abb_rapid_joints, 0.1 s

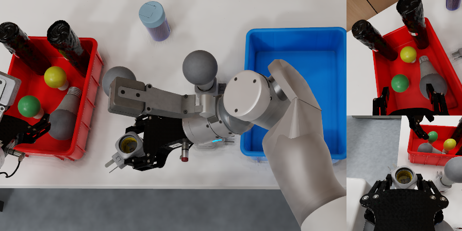R joints 69 19 -80 -47 42 2 62, 522 19 135, -2 82 -57, 100 2 -1, 45. L joints -44 43 58 -86 -62 40 29, 601 236 105, 74 1 -67, -27 -91 -32, 68. Camera 290 -214 870, 35 21 -91, 4 -98 -21
T_ROB_R: MoveAbsJ [68.6,19.3,-79.7,-46.9,42.0,2.1,62.1], vmax, fine, tool0;
T_ROB_R: g_MoveTo 44.8;
T_ROB_L: MoveAbsJ [-44.2,43.4,58.5,-86.3,-62.1,39.7,29.3], vmax, fine, tool0;
T_ROB_L: g_MoveTo 68.2;

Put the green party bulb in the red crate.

T_ROB_R: MoveAbsJ [68.6,19.3,-79.9,-46.9,42.5,2.0,61.9], vmax, fine, tool0;
T_ROB_R: g_MoveTo 0.0;
T_ROB_L: MoveAbsJ [-54.5,50.3,70.6,-85.3,-43.8,38.7,2.0], vmax, fine, tool0;
T_ROB_L: g_MoveTo 68.8;
